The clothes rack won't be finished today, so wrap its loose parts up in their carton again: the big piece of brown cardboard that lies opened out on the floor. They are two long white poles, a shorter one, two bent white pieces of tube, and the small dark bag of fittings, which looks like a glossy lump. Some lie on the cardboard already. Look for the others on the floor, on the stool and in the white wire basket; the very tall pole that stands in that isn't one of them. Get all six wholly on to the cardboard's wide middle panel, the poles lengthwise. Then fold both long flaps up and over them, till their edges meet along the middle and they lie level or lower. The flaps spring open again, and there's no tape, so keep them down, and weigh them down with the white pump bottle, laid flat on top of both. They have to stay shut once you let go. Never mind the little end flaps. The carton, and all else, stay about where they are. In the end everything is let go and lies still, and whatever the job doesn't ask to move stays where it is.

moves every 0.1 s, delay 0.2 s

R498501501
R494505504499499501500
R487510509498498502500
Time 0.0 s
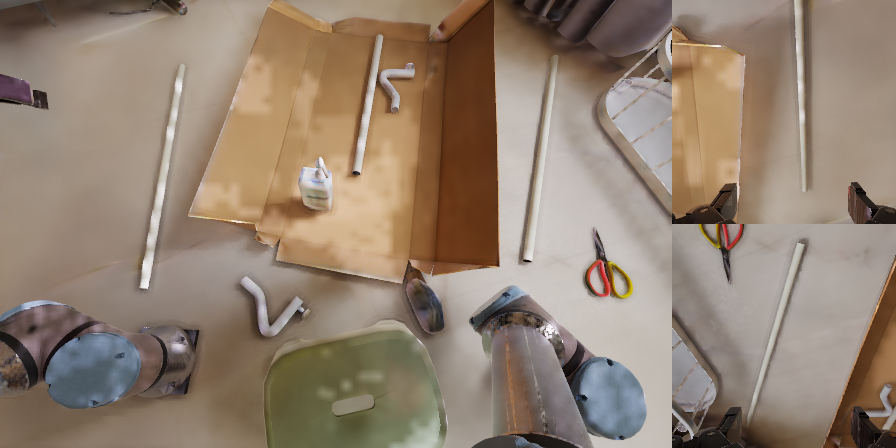C570 R626584324504587549400501506087 L382584331500586550400499502087

R477518515496496503500
R466525521494495504500
R453533526492493505500
R440541529490492505500
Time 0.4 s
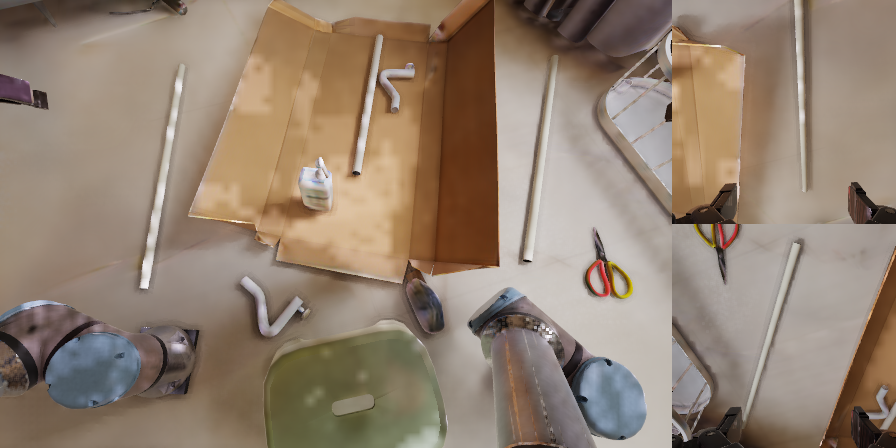C570 R622587326501588547400500504087 L382584331500586550400499502087

R427548530489491505500
R413554529487491503500
R400560525487490502500
R388565519486489500500
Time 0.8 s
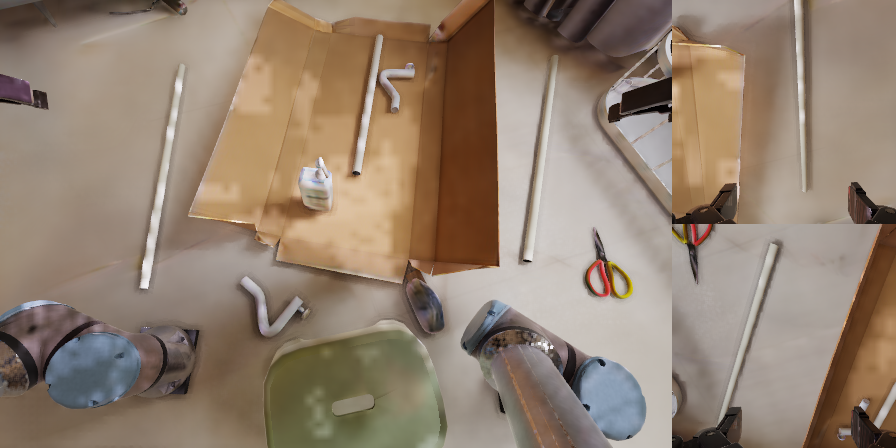C570 R610595332496591541400496498087 L382584331500586550400499502087

R411551512490491500500
R404554504490491498500
R397557495490491497500
R384564485490490495500
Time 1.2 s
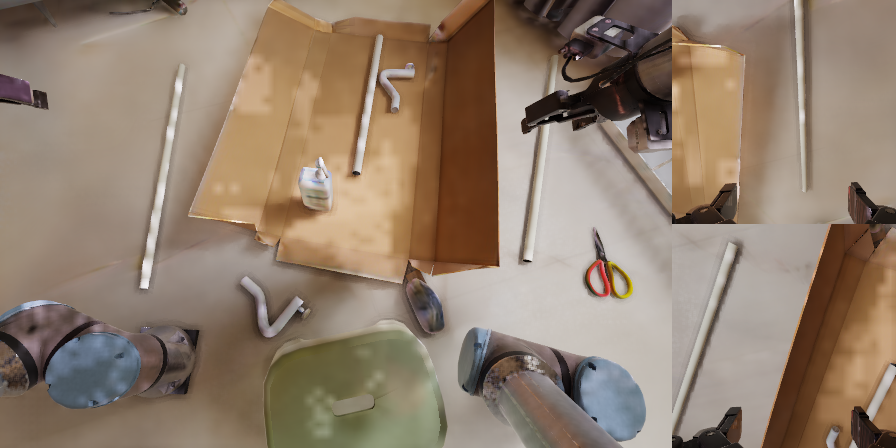C570 R584611338491595529401494489087 L382584331500586550400499502087

R406552485493492495500
R401555476493492494500
R399556466495491493500
R393560455495490492500
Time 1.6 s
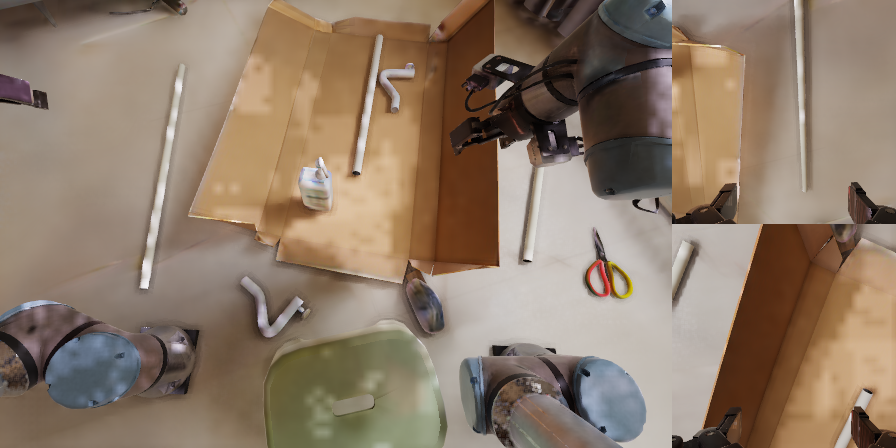C570 R559624335493597522402497482087 L382584331500586550400499502087

R416548461497492494500
R417549454497492493500
R422548448499492493500
R423549443499492493500
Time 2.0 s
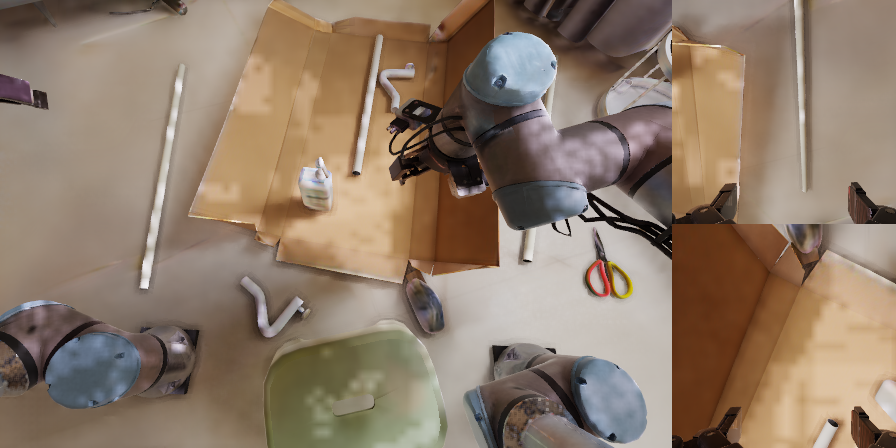C570 R537637326497598518403502475087 L382584331500586550400499502087

R428547440500492493500
R437542442501493494500
R450535450501494495500
R464526462501496496500
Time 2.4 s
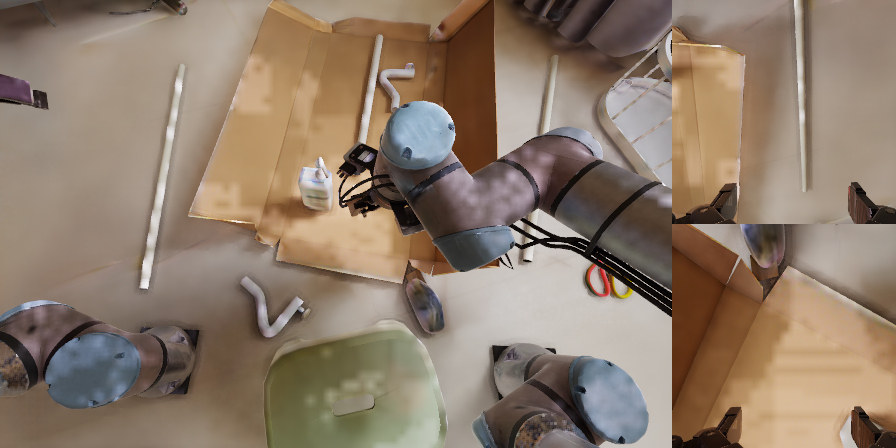C570 R519648312502599517405507469087 L382584331500586550400499502087

R477517475501498498500
R487510485
R493505492
R497503496
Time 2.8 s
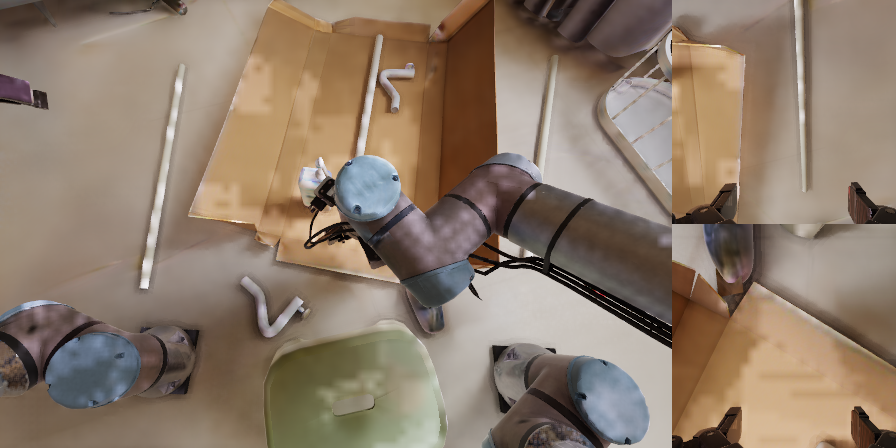C570 R511654304504598518407510466087 L382584331500586550400499502087

R499502498
hold
hold
hold
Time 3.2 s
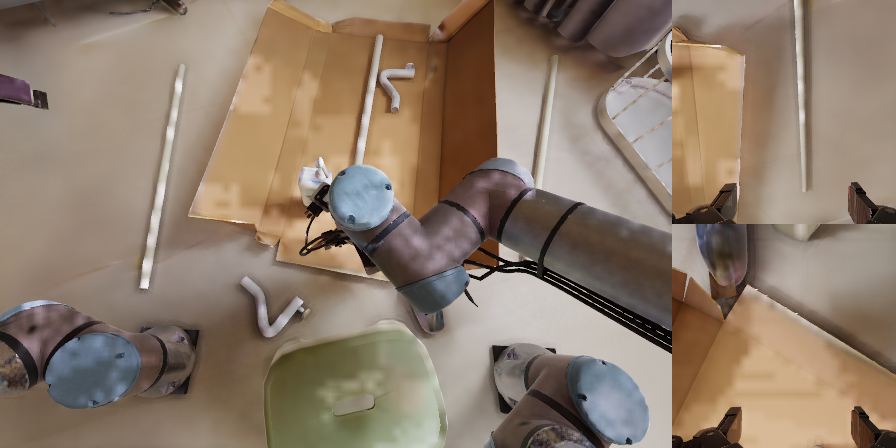C570 R510654302504598518407510466087 L382584331500586550400499502087

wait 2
R499500504501501499500
R494500514506504498500
R487501527513508497500
R476500542522513496500
R466498553531518497500
R456495558538523499500
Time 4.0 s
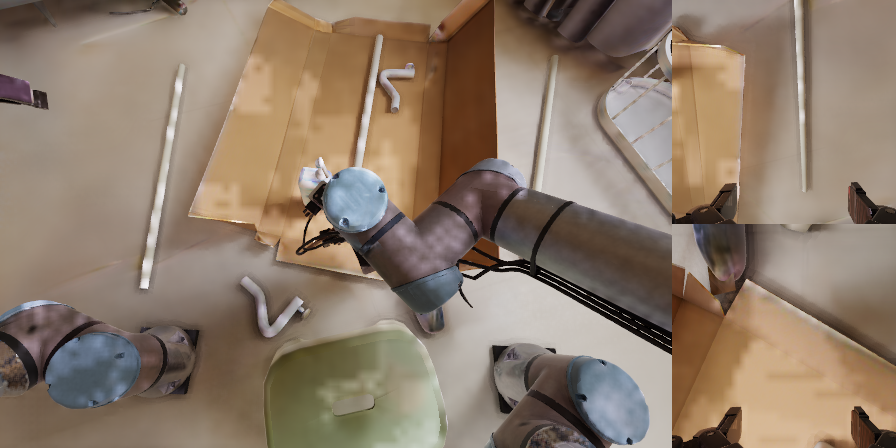C570 R508655306507597524405514471087 L382584331500586550400499502087

R448491558544526503500
R443488551547527508500
R442485541547526512500
R446484529544523515500
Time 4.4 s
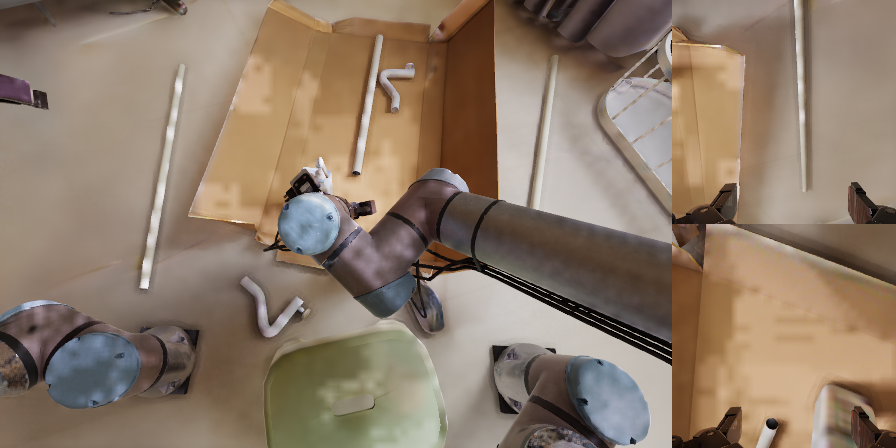C570 R498654320515584551402521495087 L382584331500586550400499502087

R454484517538519515500
R465487509529514513500
R477491504519509509500
R486494501511505505500
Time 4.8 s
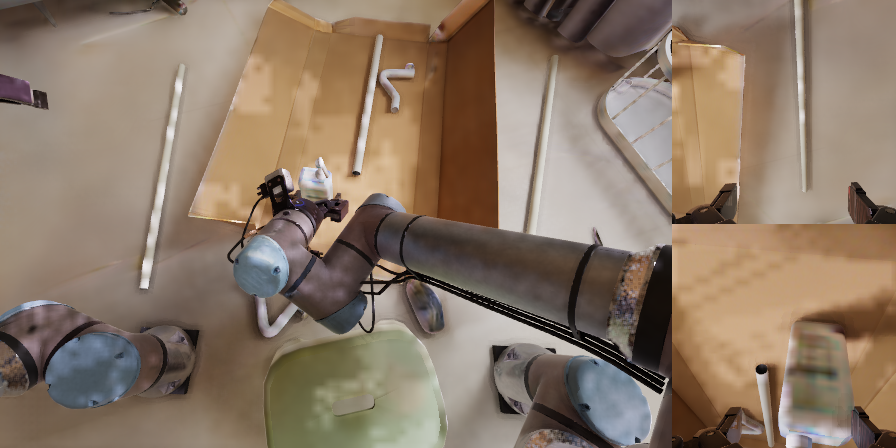C570 R486651327518564575402507518087 L382584331500586550400499502087

R492497500506503503500
R496498500503501501500
R497499500
hold
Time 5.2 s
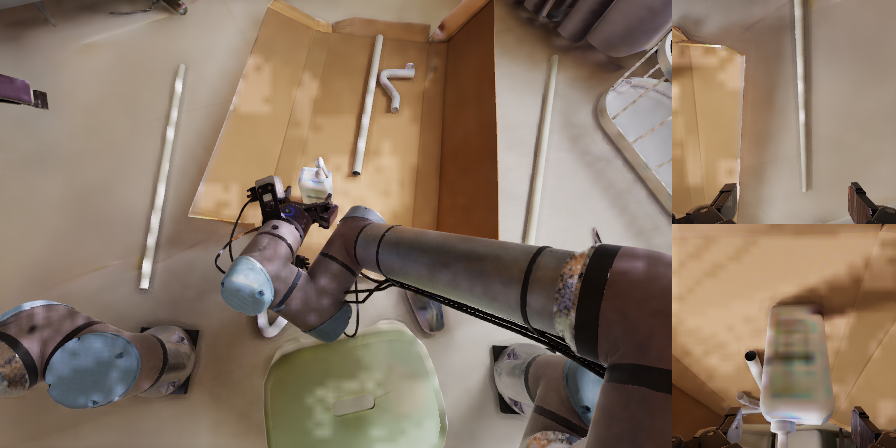C570 R483649328519558579403501523087 L382584331500586550400499502087

hold
hold
hold
hold
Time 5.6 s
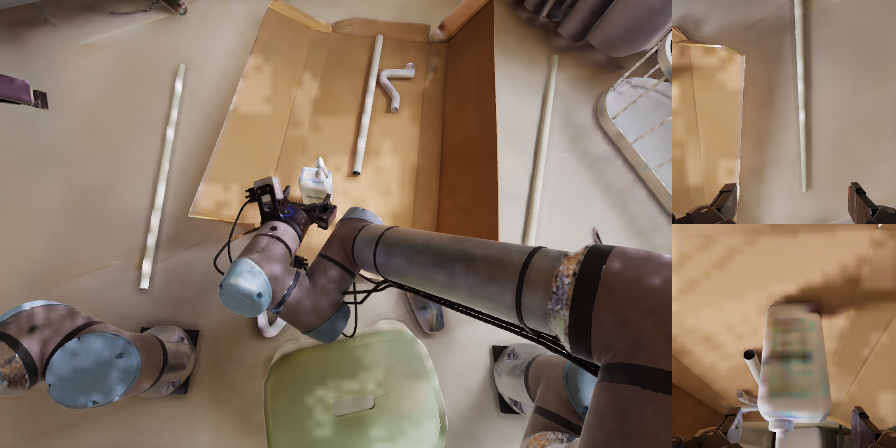C570 R482649328519557580403500523087 L382584331500586550400499502087

hold
R501505504
R502519515499499500500
R505536529
R509551541499498500500
R513558545
R513552540
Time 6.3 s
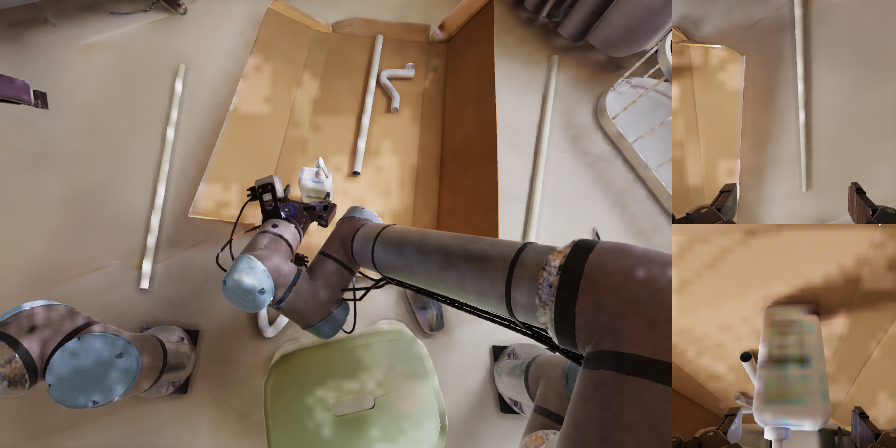C570 R482654332518557580402500522087 L382584331500586550400499502087

R511537528
R508523517
R505513509
R503507505
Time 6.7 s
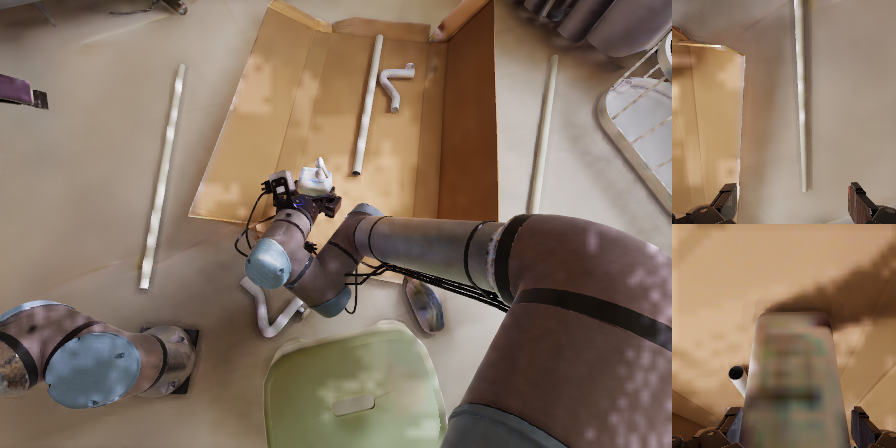C570 R484665340517558580402500521087 L382584331500586550400499502087

R502504502
R502502501
hold
hold
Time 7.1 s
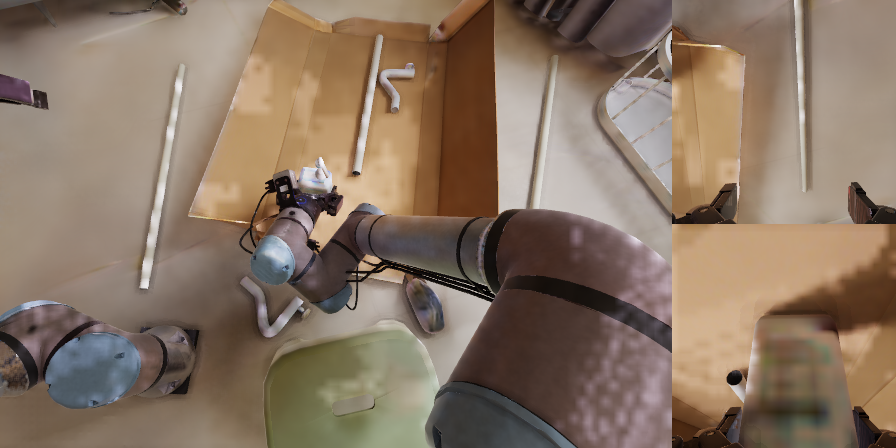C570 R485667342517558580402500521087 L382584331500586550400499502087

hold
hold
hold
R499499500501499500460
R499498500501499501460
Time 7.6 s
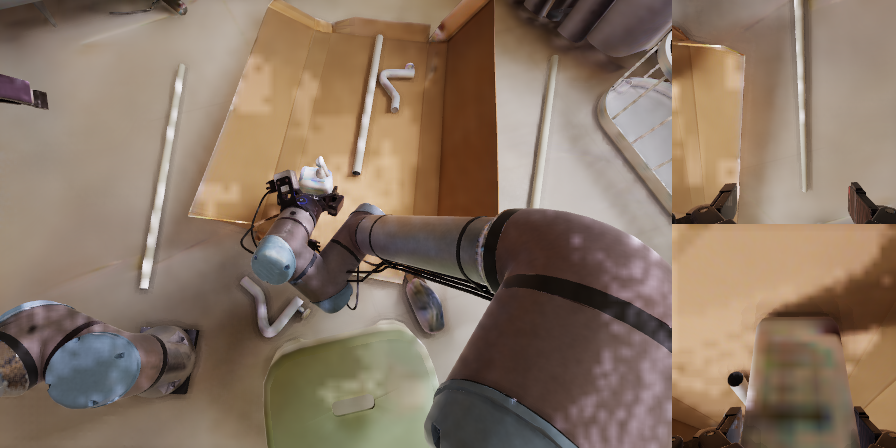C570 R485668342517558580402501521087 L382584331500586550400499502087

R499498500501499501460
hold
R500500500500500500460
R500500500500500500460
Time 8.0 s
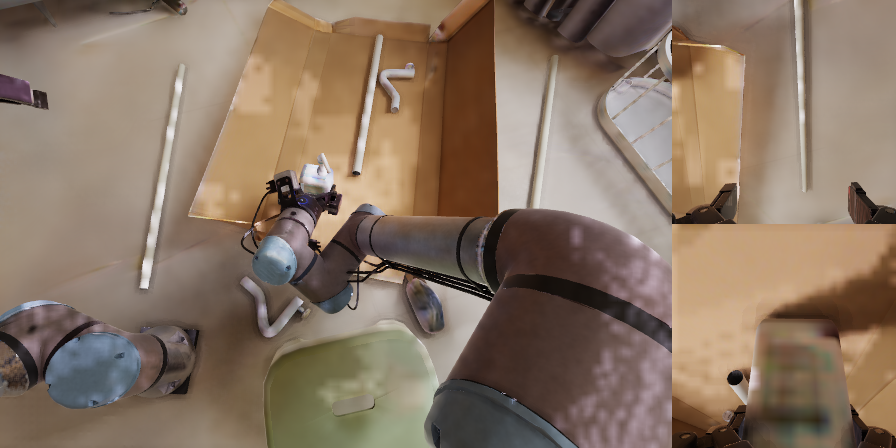C570 R485667342517557580402500520076 L382584331500586550400499502087

R500500500500500500460
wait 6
R500495500
R500490500
R500484500
R500479500
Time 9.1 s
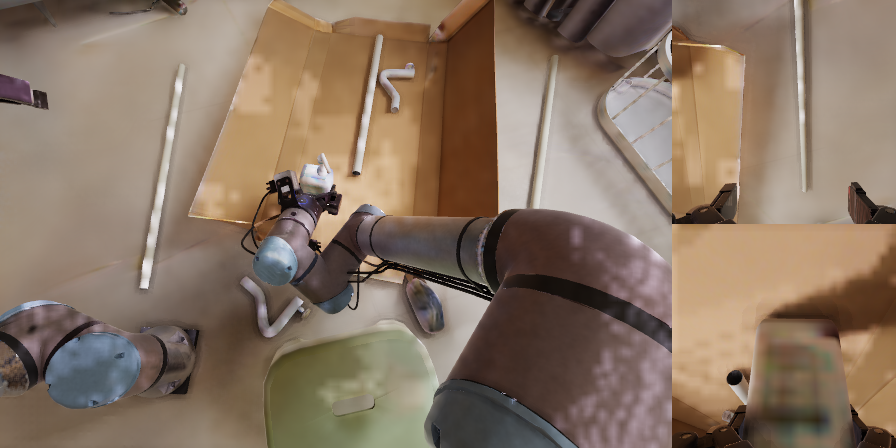C570 R485667342517557580402500520076 L382584331500586550400499502087

R499479500
R499484501
R499489501
R499493501
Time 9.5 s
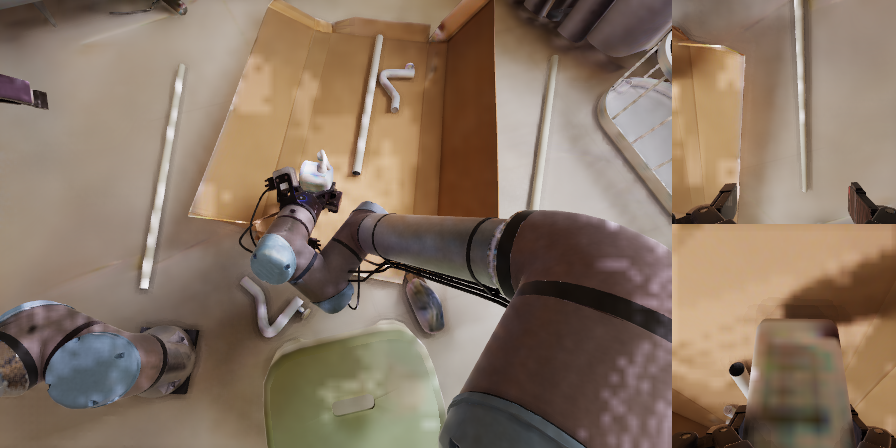C570 R485663342517557580402500520076 L382584331500586550400499502087

R499496500
R500497500
hold
hold
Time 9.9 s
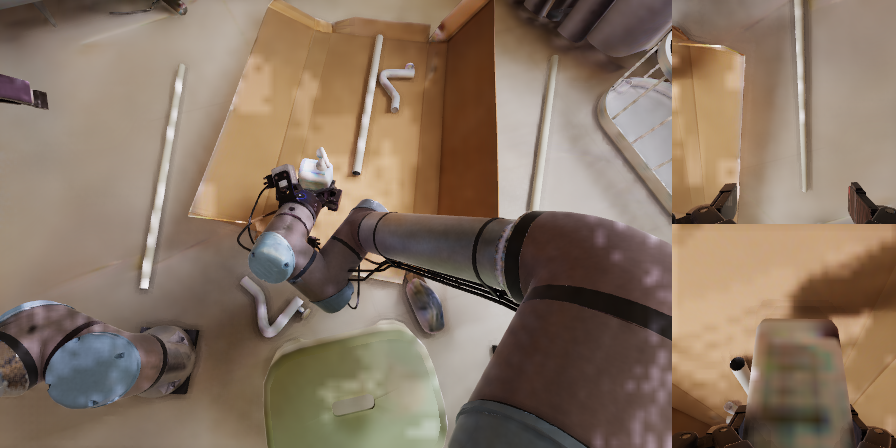C570 R485661342517557580402500520076 L382584331500586550400499502087

hold
hold
hold
hold
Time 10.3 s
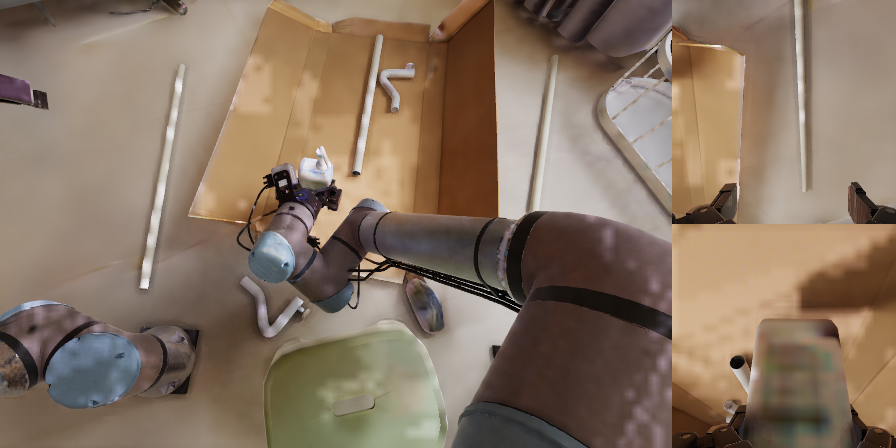C570 R485661342516557580402500520076 L382584331500586550400499502087

R502500505499500500490
R507499520498501500490
R516496544495502500490
R528491573493502501490
R545485603491502502490
R565478629490502503490
R556480607492502502490
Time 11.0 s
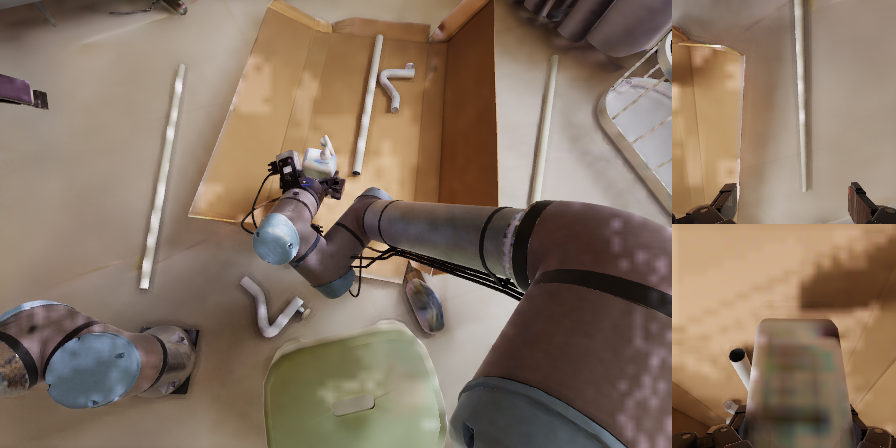C570 R489660353517561578402501521076 L382584331500586550400499502087

R575473621493501503490
R559478589495501502490
R584469607496500503490
R567475582497500502490
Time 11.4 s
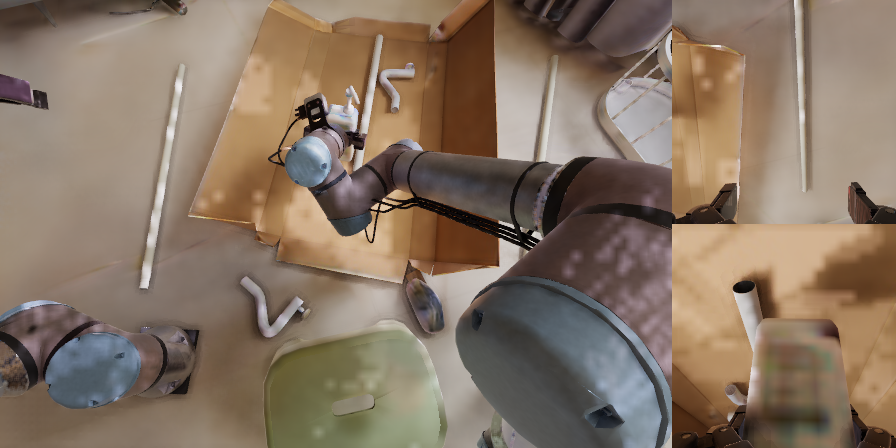C570 R504655382517566573403500523075 L382584331500586550400499502087

R597464602498499503490
R578471578498499502490
R611458597499498503490
R589466573
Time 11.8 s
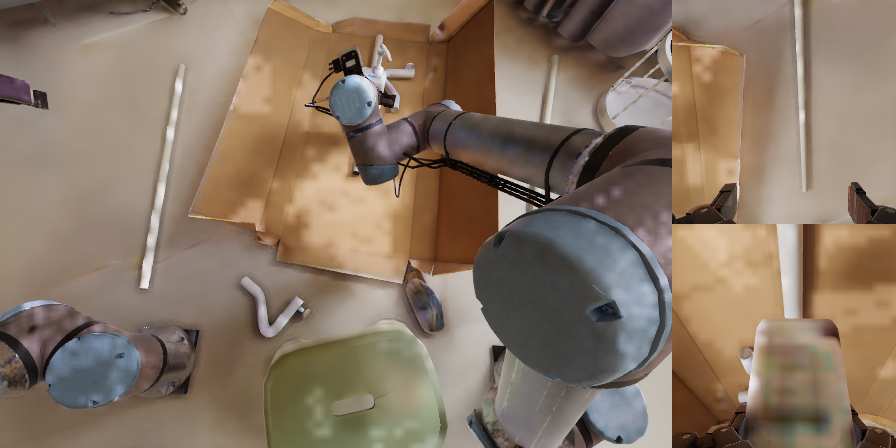C570 R523648404516569571403499523075 L382584331500586550400499502087

R624453587502498502490
R598462565
R632449574504498501490
R603460555503498500490
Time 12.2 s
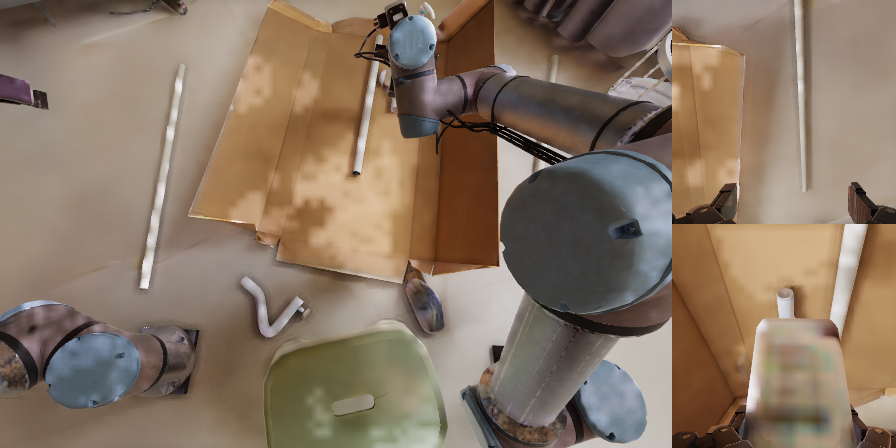C570 R547639424513569571402497521075 L382584331500586550400499502087

R635447559505498499490
R605458543504498499490
R633447544506498498490
R603458531504498499490
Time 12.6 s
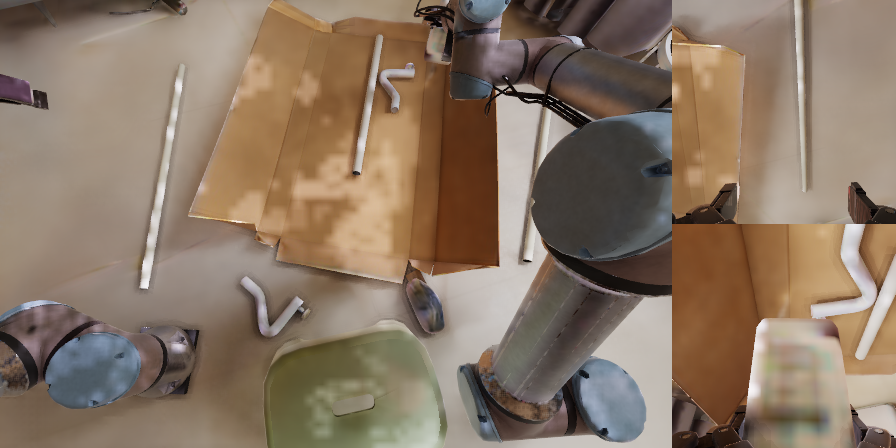C570 R575628439512567573402496520075 L382584331500586550400499502087

R626449529506498497490
R596460520505498498490
R612454517506498497490
R616451512506498496490
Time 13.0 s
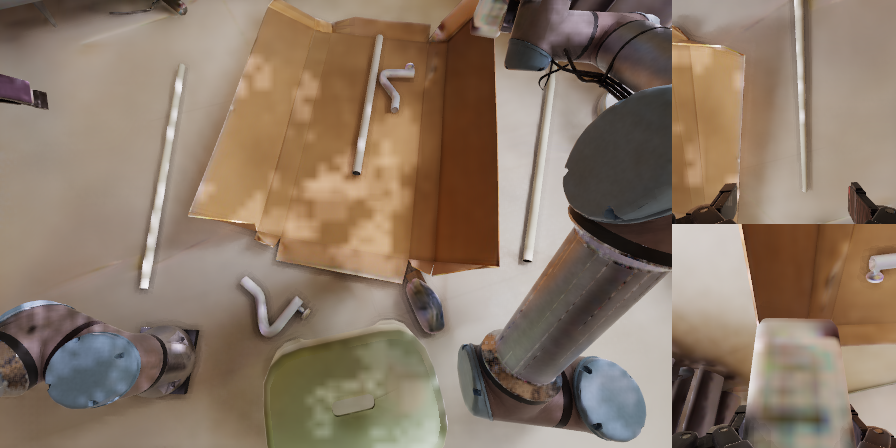C570 R602617447512564576402497518075 L382584331500586550400499502087

R593461508505499496490
R587463504505499496490
R566471501504499497490
R546480500503499498490
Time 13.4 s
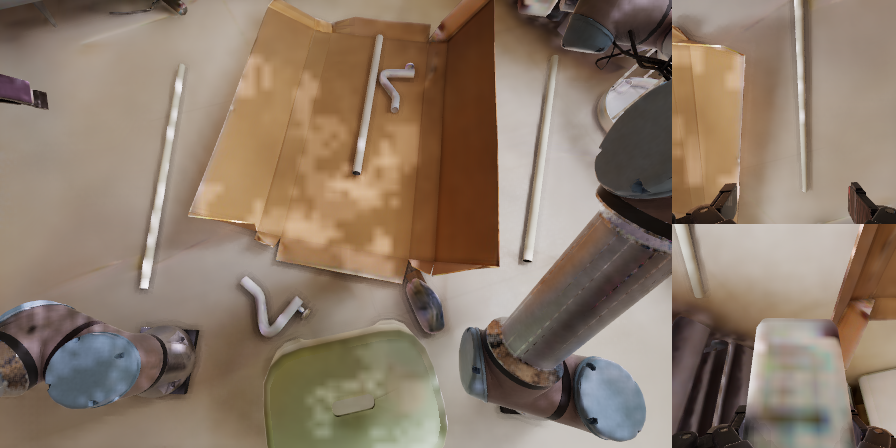C570 R624608450512560579401498517075 L382584331500586550400499502087

R529486500
R516492500
R508495500
R504497500
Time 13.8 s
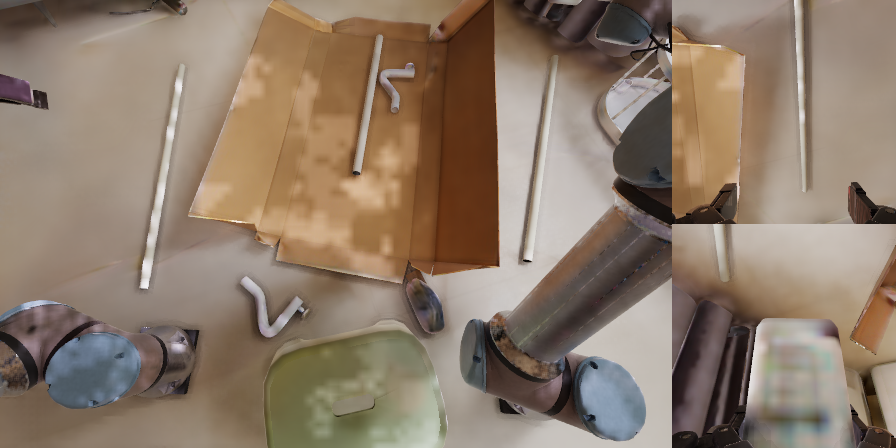C570 R637603450513558581401500516075 L382584331500586550400499502087

R502498500
hold
hold
hold
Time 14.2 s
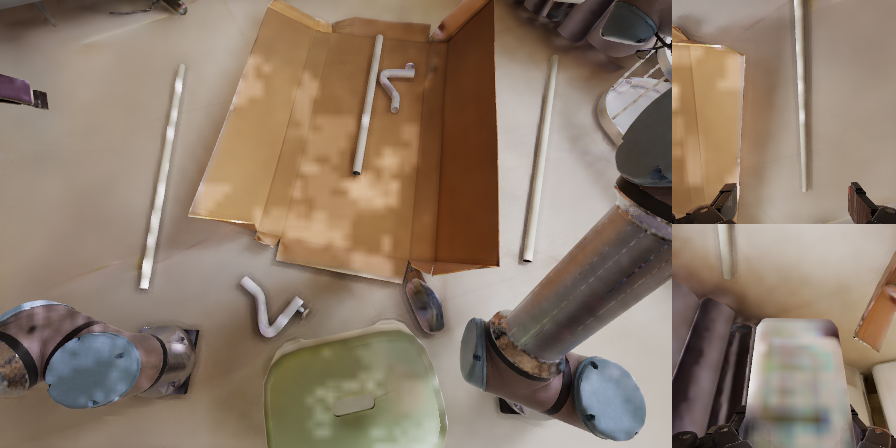C570 R638602450513558581401500516075 L382584331500586550400499502087

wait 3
R500510502
R502534506
R503569511
R504611513
R503642511
R502619507
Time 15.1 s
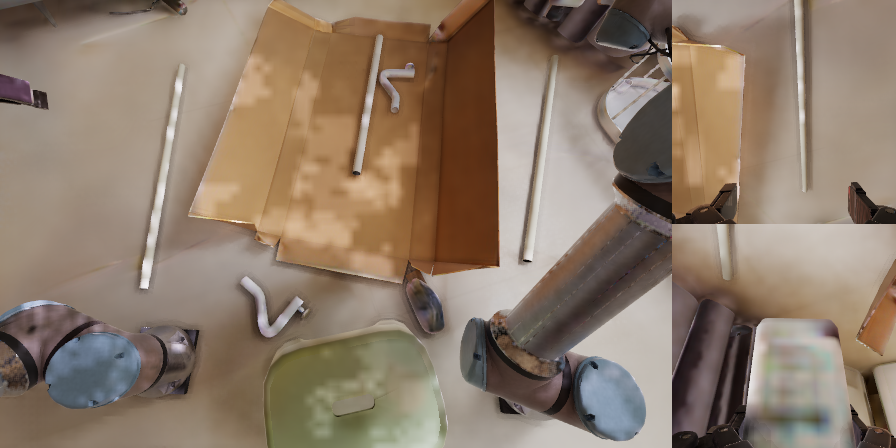C570 R638611452513557581401500516075 L382584331500586550400499502087

R499628500
R497627492
R496600492
R495595488
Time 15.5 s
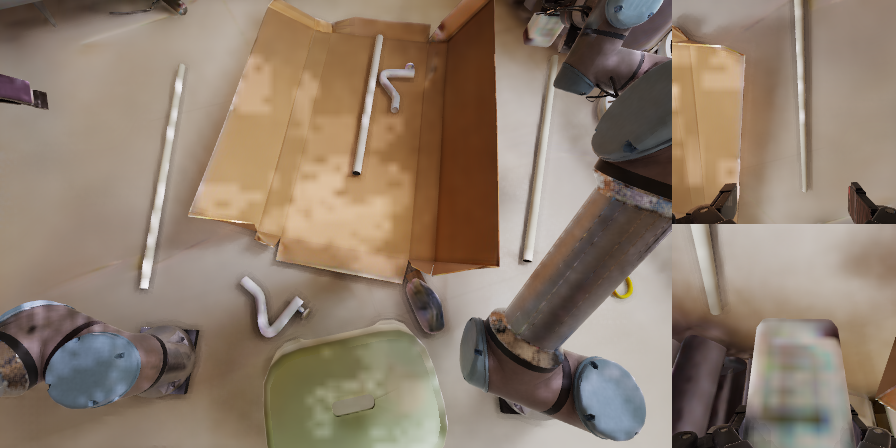C570 R639641454513557581401500516075 L382584331500586550400499502087

R495575488
R496554491
R497536493
R498521496
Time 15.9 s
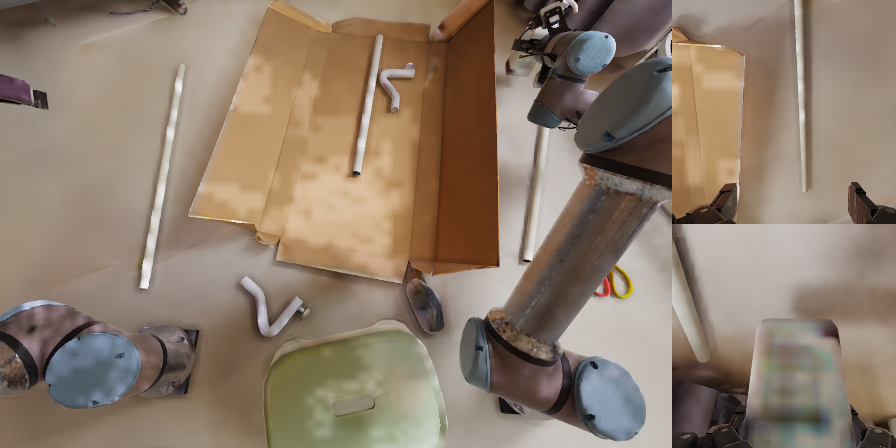C570 R638662451513557581401500516075 L382584331500586550400499502087

R499513497
R499508498
R499506499
R499505499
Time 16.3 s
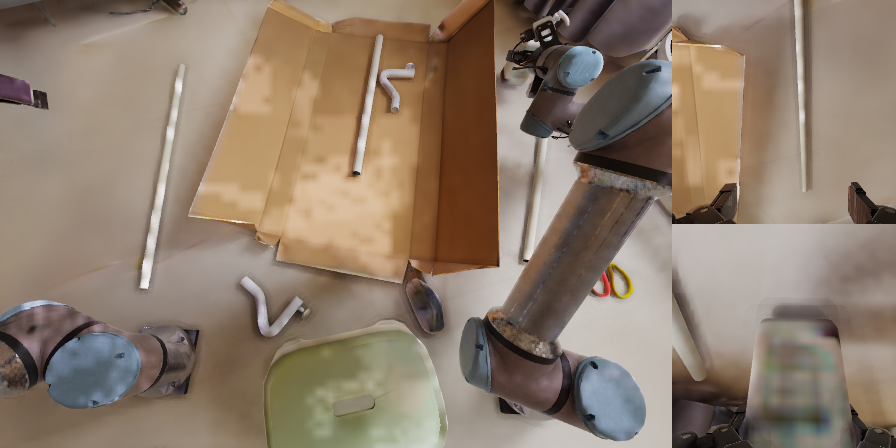C570 R638666451513557581401500516075 L382584331500586550400499502087

R499503500
hold
hold
hold
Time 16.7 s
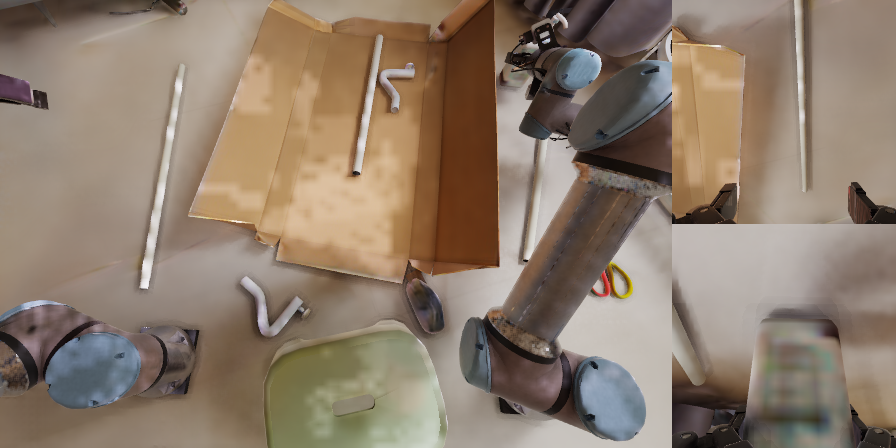C570 R638667450513557581401500516075 L382584331500586550400499502087

hold
R500499500500500500514
R500498500500500500512
R500495495500500500512
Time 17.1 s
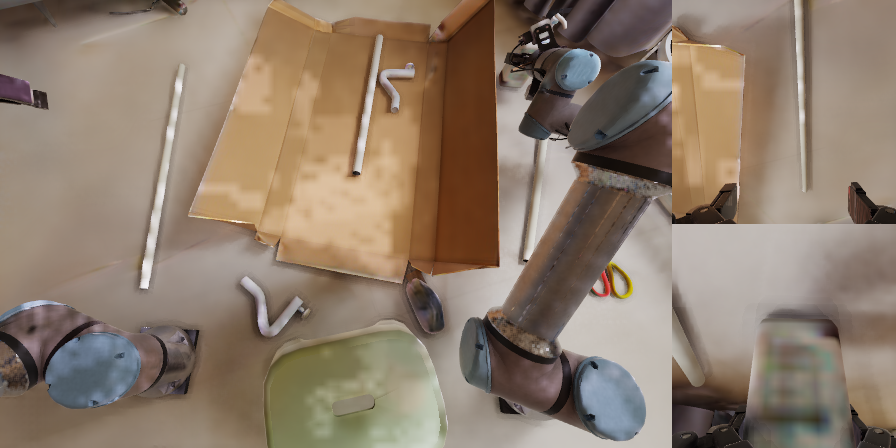C570 R638668450513558581401500516075 L382584331500586550400499502087

R499491490500500500512
R498488486500500500510
R498490487
R499489485
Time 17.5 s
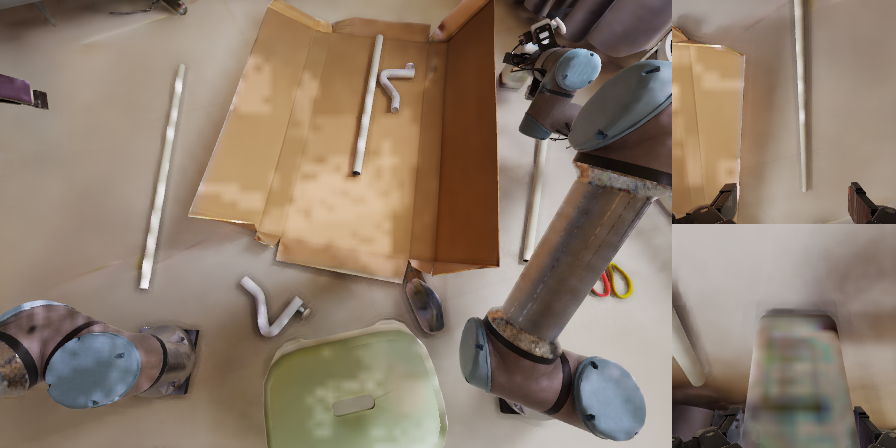C570 R637667449513558581401500516087 L382584331500586550400499502087

R499488484
R499487482
R498486480
R498485480
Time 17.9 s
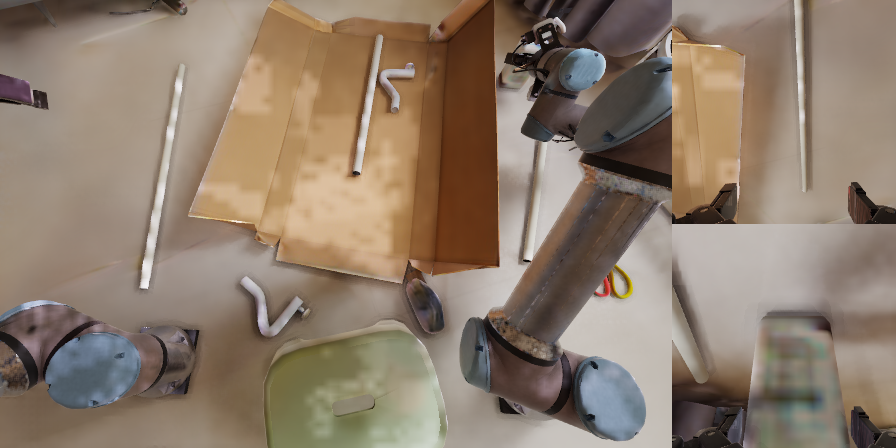C570 R636664446513558581401500516087 L382584331500586550400499502087

R499488483
R500491488
R500494492
R501497495
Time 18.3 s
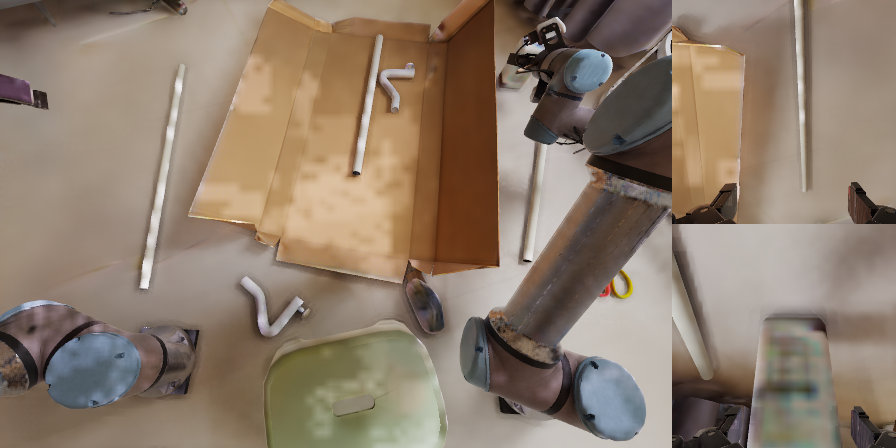C570 R636661441513558581401500516087 L382584331500586550400499502087

R501498497
R501499498
R501499499
hold
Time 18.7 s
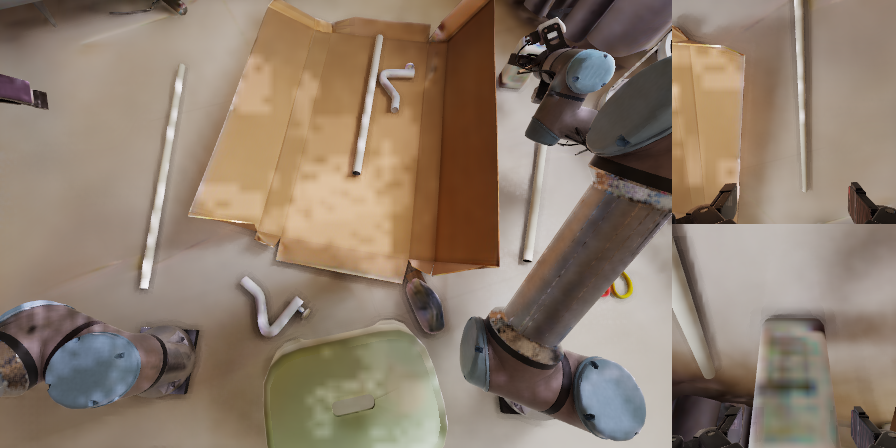C570 R636660441513558581401500516087 L382584331500586550400499502087

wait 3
R502501497499501500500
R507504490495502501500
R514509479489504502500
R521515464483505504500
R527520448477507505500
R529523431472508507500
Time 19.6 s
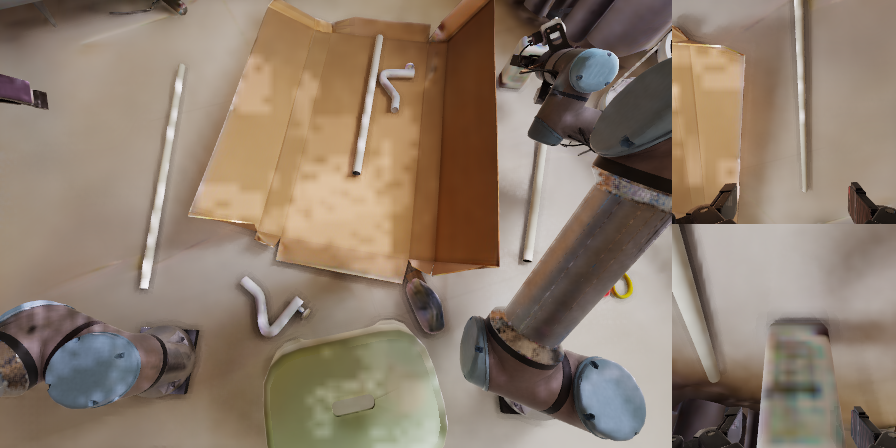C570 R638661437514562577402500518087 L382584331500586550400499502087

R529525416468508508500
R525525403465508509500
R520524396465508509500
R514521394466508509500
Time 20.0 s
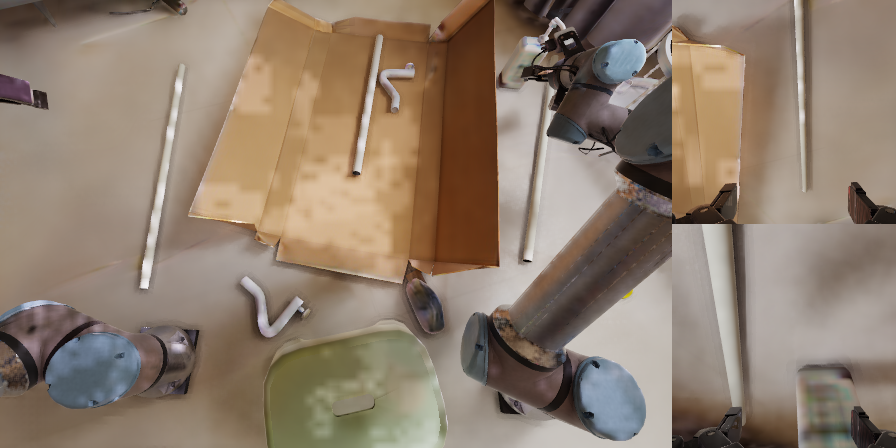C570 R645667421514579560403499524087 L382584331500586550400499502087

R508517399469507509500
R503513411474505508500
R501509432480504506500
R499505455487502504500
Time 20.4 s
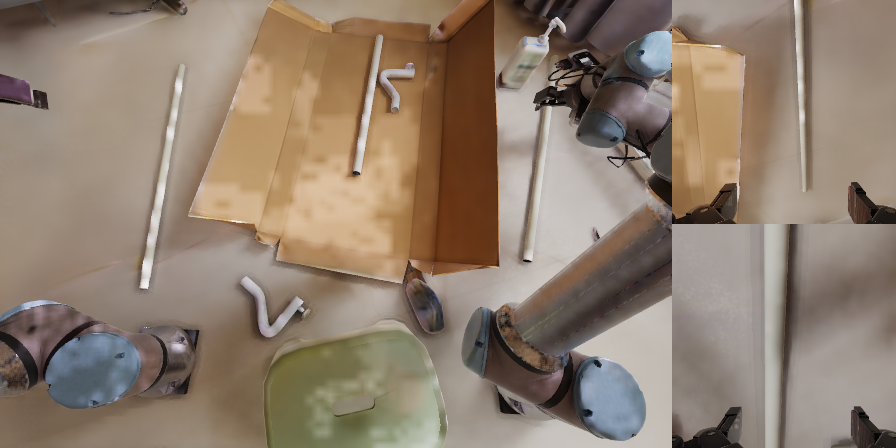C570 R649671396511593535405500530087 L382584331500586550400499502087

R499503473492501503500
R499502486496501501500
R500501493
R500501497
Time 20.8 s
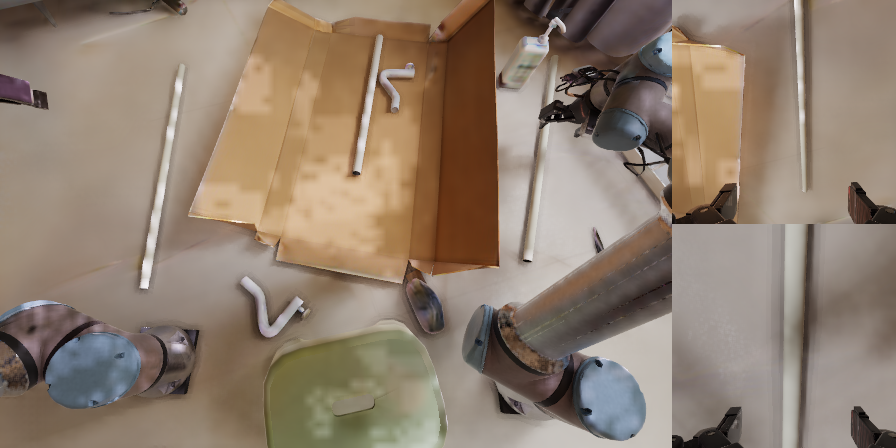C570 R649672386508596525405500532087 L382584331500586550400499502087

hold
hold
hold
hold
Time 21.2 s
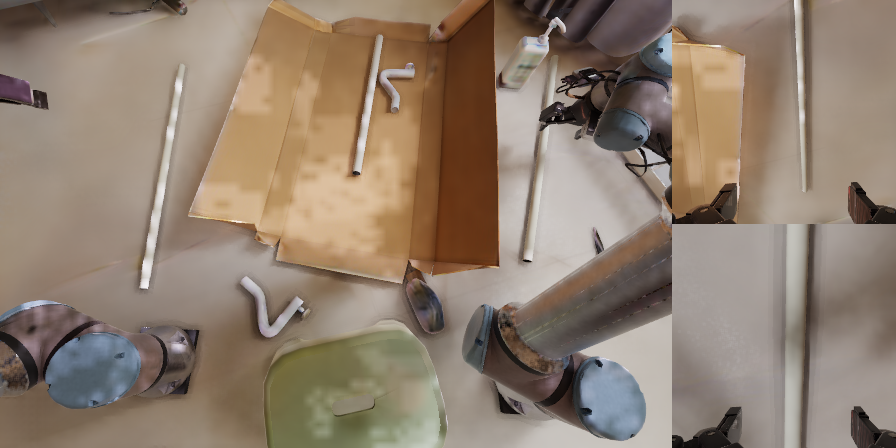C570 R649673385509597524405500532087 L382584331500586550400499502087

hold
R500516501
R500545502
R500560501
R499554501
R499539500
R499523500
R499512500
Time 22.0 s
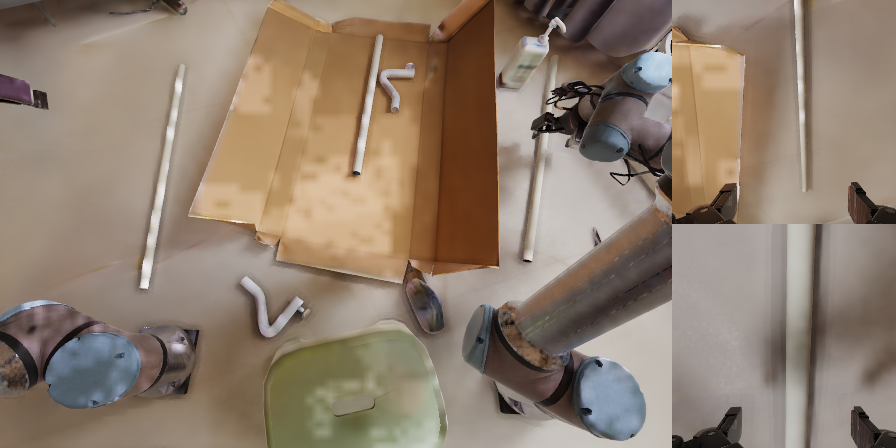C570 R649685385509597524405500533087 L382584331500586550400499502087

R499506500
R499503500
hold
hold
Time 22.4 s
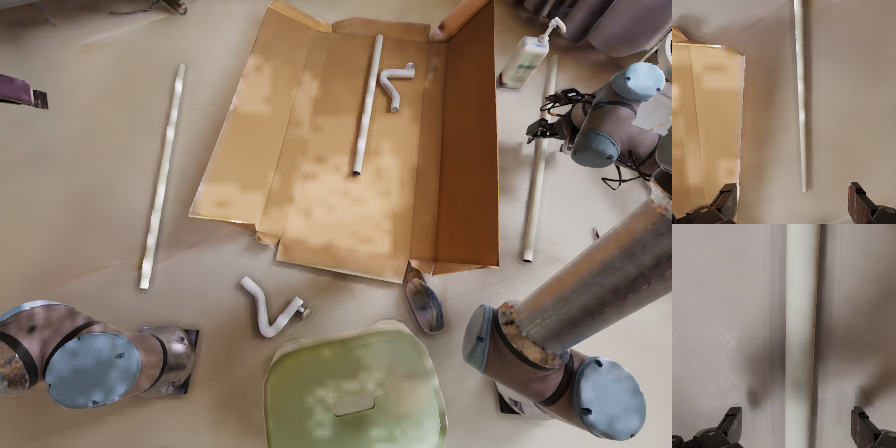C570 R649688385509597524405500532087 L382584331500586550400499502087

hold
hold
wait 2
R501498500
R501498501
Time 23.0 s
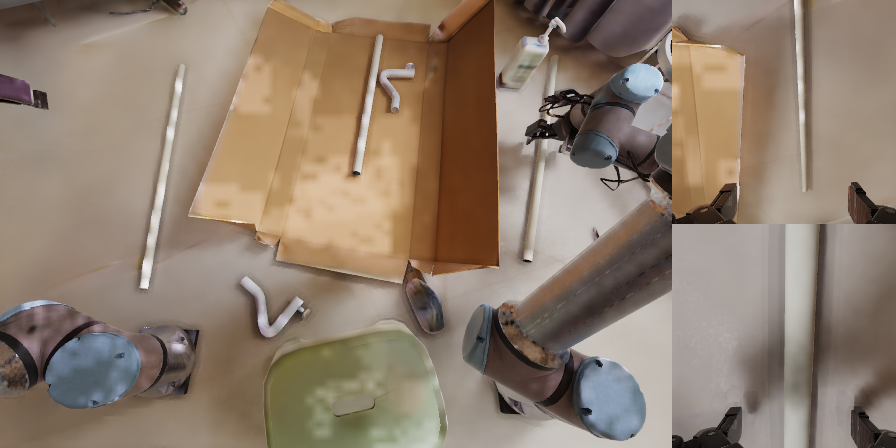C570 R649688385509597524405500532087 L382584331500586550400499502087

R501498501
hold
hold
hold
